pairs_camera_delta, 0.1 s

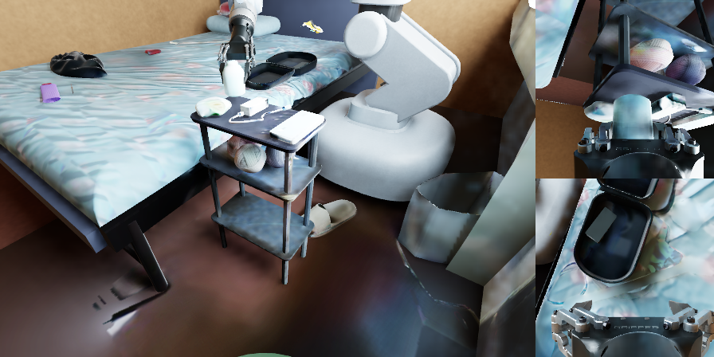R 128 -888 1337, -3 88 47, -95 -17 25, 103. L -87 -249 692, -7 92 -37, 99 4 -10, 53. Camera 407, -2 -79 -61

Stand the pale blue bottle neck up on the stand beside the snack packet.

R: position x=+0 y=+0 z=+0 rotation rx=+0.1 ry=+0.0 rz=+0.0 grip=+1 | L: position x=-1 y=+7 z=+4 rotation rx=-0.1 ry=+0.0 rz=+0.1 grip=-11
